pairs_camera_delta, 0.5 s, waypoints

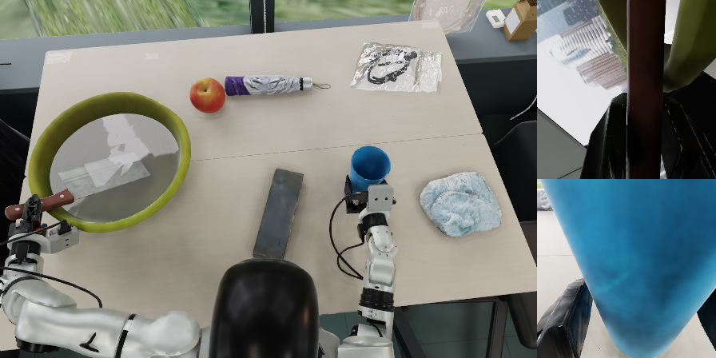R 217 0 881, -6 -81 59, 100 -6 3, 67. L -476 47 790, -21 -77 60, -35 63 69, 18. Camera 856, -1 -42 -91

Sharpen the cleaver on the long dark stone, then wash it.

R: position x=-4 y=+7 z=+8 rotation rx=+0.4 ry=-0.7 rz=-0.7 grip=-18 | L: position x=-2 y=+2 z=+1 rotation rx=-1.2 ry=-0.3 rz=-0.1 grip=-18
